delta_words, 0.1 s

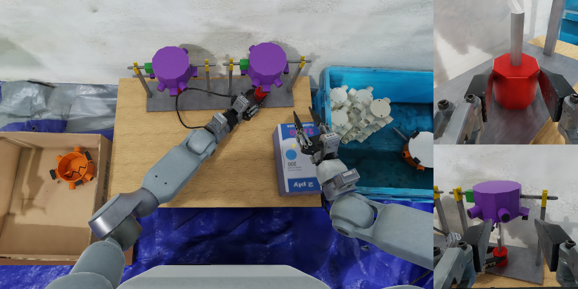R 226 784 323, -28 13 95, 96 1 28, 45. L 139 981 479, 69 19 69, 71 0 -71, 42. Camera 1184, -2 96 28, 100 2 0

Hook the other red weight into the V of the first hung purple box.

R open 1 L left 3 up 4 away 25 ccw 1 close 42
